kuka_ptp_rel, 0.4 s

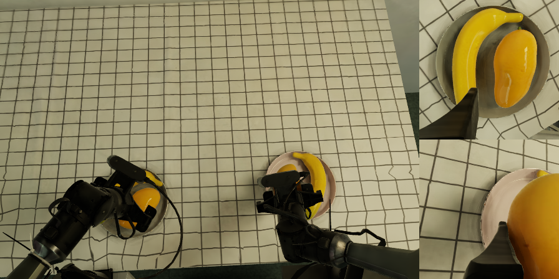R joints 66 74 -30 -52 53 91, 205 -171 93, 60 -15 -79, 10 -96 25, 59. L joints -35 61 -43 1 63 -1, 172 197 136, 17 -11 -98, -53 -85 0, 100. Camera 23 19 972, 33 -1 -94, -3 -100 0

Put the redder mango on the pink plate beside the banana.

R: PTP_REL {A1 0.23, A2 -0.02, A3 0.04, A4 0.06, A5 0.15, A6 0.18}
R: GRIP(18.9)
L: GRIP(100.3)
